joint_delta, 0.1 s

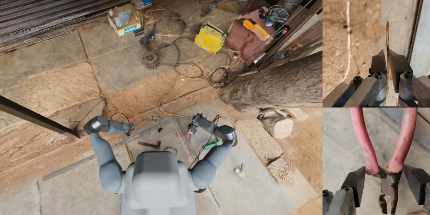R joints 5 44 -90 67 -29 23 -35, 435 -356 52, 0 0 -100, 46 89 0, 50. L joints -20 -60 126 -78 -84 20 0, 413 300 43, 8 5 -100, -87 -47 -10, 7. Camera 39 -10 1528, 41 -2 -91, -3 -100 1

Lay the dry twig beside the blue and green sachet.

R500512506512516481482459 L493512513479513493499495
